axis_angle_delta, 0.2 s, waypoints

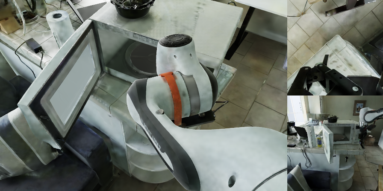R 377 -138 464, -10 -6 -99, 26 96 -8, 85. Camera 117 98 1073, 56 -27 -79, -43 -90 0

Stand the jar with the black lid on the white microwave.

position: -1.8 -1.2 -1.1; rotation: 0.38 0.25 -0.89 6.1
